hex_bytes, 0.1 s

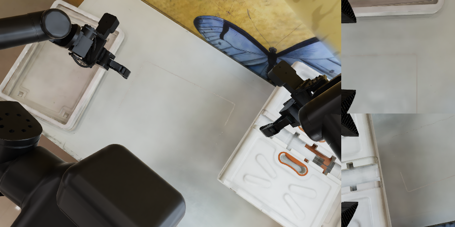R 312 830 141, -16 99 -4, 73 14 67, 105. L -204 978 351, 21 98 -1, 86 -19 -48, 105. Camera 1157, 0 98 19, 100 0 0

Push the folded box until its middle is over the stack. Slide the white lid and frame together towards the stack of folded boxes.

8467F28118037EC7D00097EF7A880682A8037F5000
